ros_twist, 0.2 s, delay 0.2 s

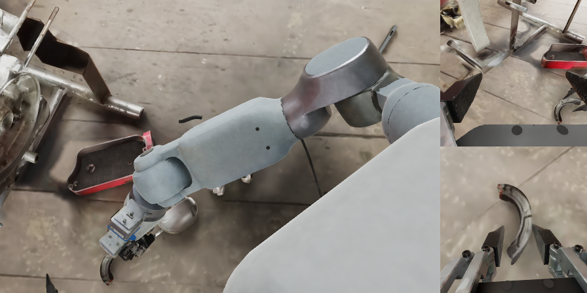R 276 186 35, -8 53 -85, 97 22 4, 39. L 305 333 235, 79 -21 -57, -27 -96 -1, 101. Camera 108 52 1194, 19 -14 -97, -60 -80 0

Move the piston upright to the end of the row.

right_twist: {linear: {x: -0.003, y: 0.003, z: 0.000}, angular: {x: 0.01, y: 0.01, z: 0.01}}
right_gripper: {position: 0.060}
left_twist: {linear: {x: 0.000, y: 0.000, z: 0.000}, angular: {x: 0.00, y: 0.00, z: 0.00}}
left_gripper: {position: 0.101}
